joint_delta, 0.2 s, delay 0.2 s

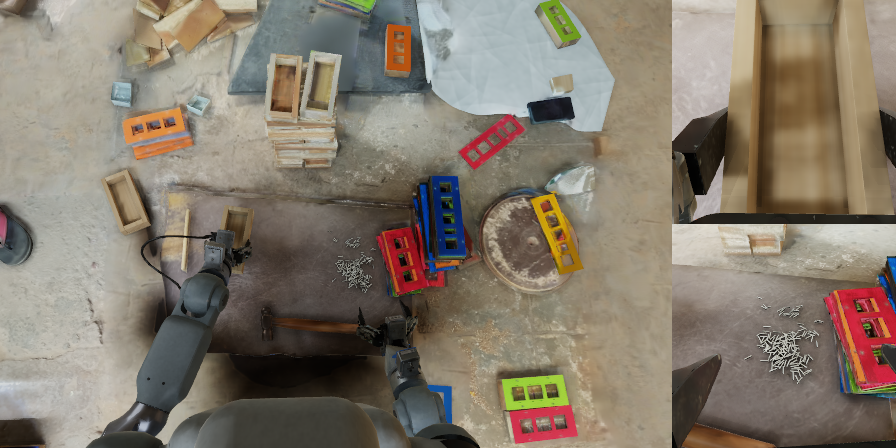R joints -115 72 29 123 12 -13 1, 302 -214 198, 81 13 -57, 17 -99 1, 101. L joints 66 -73 -11 -90 -24 38 -13, 502 165 75, 66 -9 -75, -15 -99 0, 81. Camera 126 -3 1387, 30 -8 -95, -2 -100 8

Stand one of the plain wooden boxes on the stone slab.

L440441604567481476419459
